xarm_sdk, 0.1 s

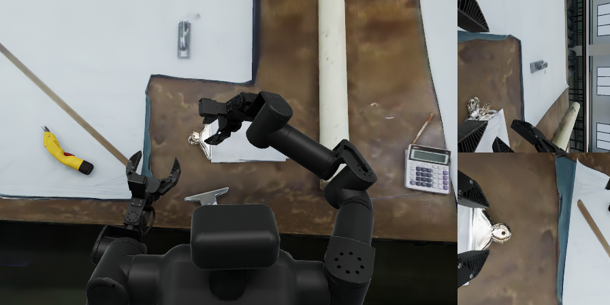R 460 93 96, -5 54 -84, 99 14 3, 59. L 367 229 139, 95 -14 -29, -15 -99 -1, 108. Camera 16 -5 1255, 30 2 -95, 5 -100 -1
right.set_servo_cartesian([460.2, 93.2, 95.7, 177.8, -33.0, 99.0])
right.set_gripper_position(465)
left.set_servo_cartesian([367.1, 229.4, 138.6, -178.5, -73.3, -9.8])
left.set_gripper_position(850)

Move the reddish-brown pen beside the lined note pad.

right.set_servo_cartesian([466.6, 24.5, 112.1, 173.6, -27.7, 103.6])
right.set_gripper_position(430)
